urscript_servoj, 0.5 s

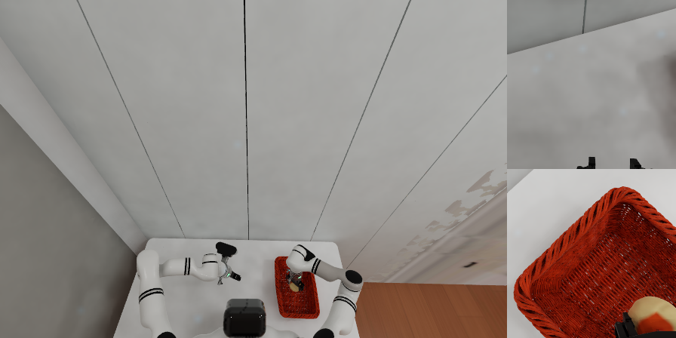R joints 52 81 44 88 68 -86 -80, 300 -237 92, -3 -11 -99, -70 -71 10, 50. L joints -68 -77 148 104 112 60 -246, 323 71 147, 16 -16 -98, -41 -91 8, 45. Camera -59 -17 1320, 69 -1 -73, -1 -100 1
servoj([0.9038, 1.4070, 0.7741, 1.5333, 1.1851, -1.5075, -1.3918]) # right
rq_move(49) # right
servoj([-1.1933, -1.3379, 2.5881, 1.8196, 1.9570, 1.0498, -4.2872]) # left
rq_move(72) # left

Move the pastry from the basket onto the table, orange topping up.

servoj([1.0216, 1.3760, 0.8419, 1.6345, 1.2857, -1.6286, -1.3347]) # right
rq_move(220) # right
servoj([-1.0921, -1.2324, 2.5304, 1.8091, 1.8529, 1.0169, -4.0114]) # left
rq_move(70) # left
